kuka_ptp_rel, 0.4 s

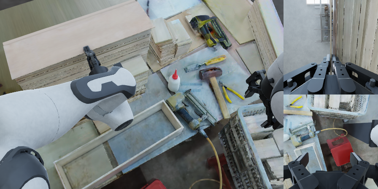R joints 0 -41 0 -153 1 112 45, 327 -326 508, -2 1 -100, -100 -1 2, 85. L joints -8 39 -22 -108 142 111 -103, 742 95 399, 98 19 -1, -1 0 -100, 4. Camera 156 48 1097, 45 -13 -88, -27 -96 0

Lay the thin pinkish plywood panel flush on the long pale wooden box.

L: PTP_REL {A1 0.08, A2 -6.07, A3 -1.12, A4 -4.87, A5 -2.76, A6 0.50, A7 0.66}
L: GRIP(0.1)
